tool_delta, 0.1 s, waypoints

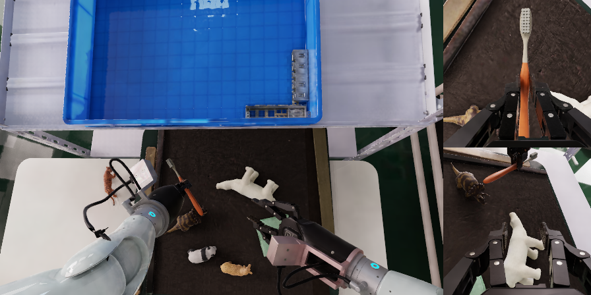R 9 685 12, -71 56 43, 23 -39 89, 40. L -184 750 82, 0 93 38, 82 -22 53, 12. Camera 895, -10 97 24, 99 10 0

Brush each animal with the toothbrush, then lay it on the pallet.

R500500500500500501500 L504501491504504466488
